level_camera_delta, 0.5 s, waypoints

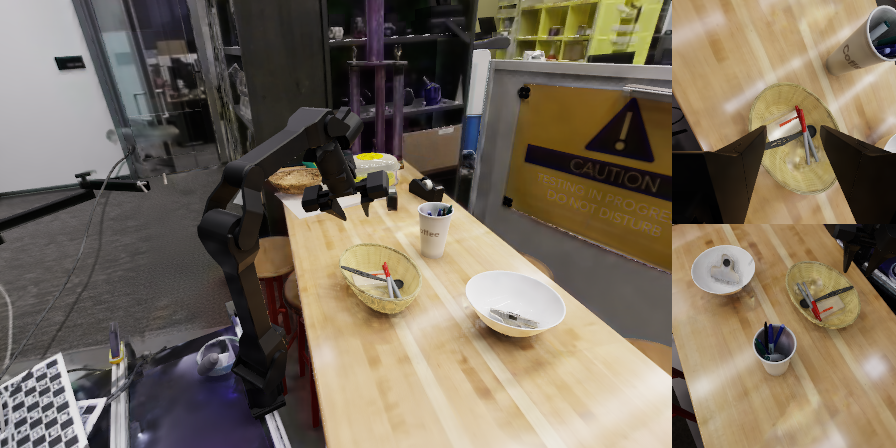R 25 353 717, 30 91 29, 95 -25 -21, 49. Camera 536, -2 46 89, 100 5 0

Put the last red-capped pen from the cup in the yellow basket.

done
